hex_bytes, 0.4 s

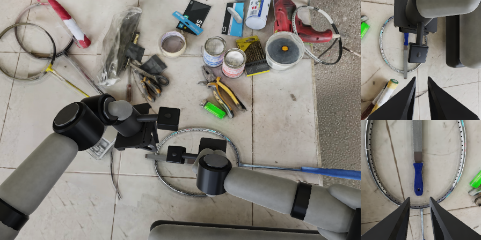R 19 861 135, -3 99 10, 14 -10 99, 30. L -112 704 149, 37 88 -29, -10 -27 -96, 18. Camera 948, -7 96 28, 100 7 0

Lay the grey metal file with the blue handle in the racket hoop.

done
